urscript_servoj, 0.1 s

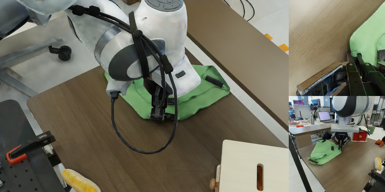R joints 15 41 -7 -112 7 153 42, 601 94 20, 0 0 -100, 60 80 0, 9. Camera 299 -386 809, 30 54 -78, 88 -48 0
servoj([0.2701, 0.7119, -0.1174, -1.9543, 0.1155, 2.6743, 0.7387])
rq_move(228)

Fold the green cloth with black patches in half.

servoj([0.2768, 0.7025, -0.1226, -1.9647, 0.1113, 2.6598, 0.7426])
rq_move(254)
